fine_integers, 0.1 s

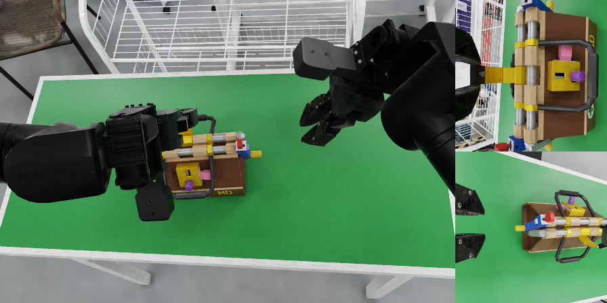R 508 -193 222, -6 51 -86, 99 10 0, 23. L 520 43 253, 62 7 -79, -10 99 0, 27. Camera 157 -198 915, 40 19 -90, 10 -98 -16
50803,-19268,22193,-18023,-20001,-4966,2280,51977,4342,25320,-1280,24717,468,2684

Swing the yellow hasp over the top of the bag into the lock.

50795,-19255,22199,-18030,-20009,-4970,2370,49157,4059,25159,-1117,24728,494,2004
